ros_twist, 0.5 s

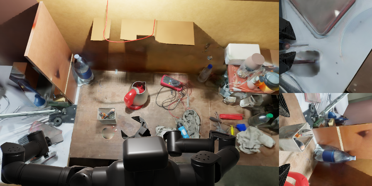R 301 89 245, 60 72 -34, 76 -65 -2, 95. L 166 630 33, -12 25 -96, -91 -42 0, 28. Camera 39 19 1462, 34 -2 -94, -4 -100 1

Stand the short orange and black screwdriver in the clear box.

right_twist: {linear: {x: 0.000, y: 0.000, z: 0.000}, angular: {x: 0.00, y: 0.00, z: 0.00}}
right_gripper: {position: 0.095}
left_twist: {linear: {x: 0.000, y: 0.003, z: -0.020}, angular: {x: 0.00, y: 0.00, z: 0.00}}
left_gripper: {position: 0.022}
